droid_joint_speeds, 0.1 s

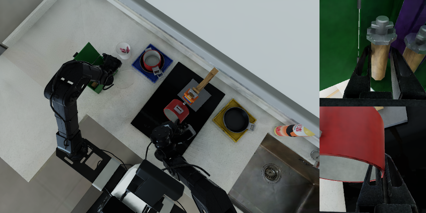R joints 64 116 -67 -16 -55 60, 330 12 145, 78 6 -62, -26 -88 -41, 5. L joints 10 108 -50 4 41 9, 310 496 60, 3 70 -72, 7 -71 -70, 21. Camera 235 47 900, 14 9 -99, 56 -83 0

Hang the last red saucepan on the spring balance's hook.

[0.02, 0.02, -0.01, 0.02, -0.23, -0.07, 1.00, 0.00, 0.00, 0.00, 0.00, 0.00, 0.00, 1.00]
